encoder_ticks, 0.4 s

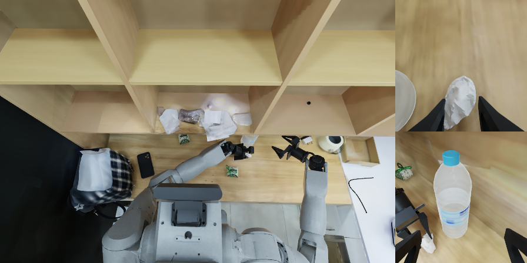R joints 19 -42 -27 102 -28 -18 61, 500 -460 247, 67 67 -34, 71 -70 1, 89. L joints 34 2 -63 -73 -4 31 44, 489 -323 45, 1 -71 -70, -99 6 -8, 33. Camera 76 -32 1280, 42 3 -91, 3 -100 -1
2264,1572,1736,3209,1730,1839,2736,89,2430,2066,1333,1222,2006,2402,2546,33

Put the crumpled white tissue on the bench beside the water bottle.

2264,1572,1736,3209,1730,1839,2736,90,2426,2052,1327,1253,2004,2377,2538,9
